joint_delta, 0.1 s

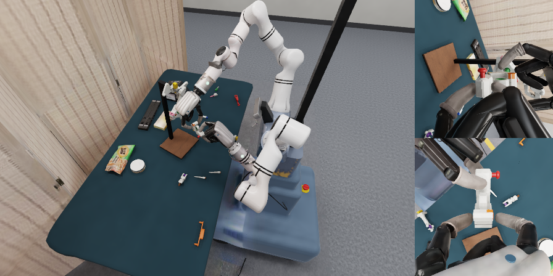R joints 114 -53 16 -95 -109 -12 85, 352 136 331, -30 23 -93, 67 74 -3, 32, tips 14 94 122, 4 124 151, -8 77 94, -25 82 78, -43 76 77. L joints -21 -101 5 -106 115 112 93, 309 170 324, 83 -34 -44, 34 -30 89, 18, tips 17 96 113, 44 114 140, 34 76 79, 51 74 70, 61 81 51. Camera 133 785 1053, 15 -63 -76, -97 -24 0

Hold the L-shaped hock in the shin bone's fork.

R499495497501503506494468t500502496i500496499l500500500 L500500500500501500500482t500500501m500500500
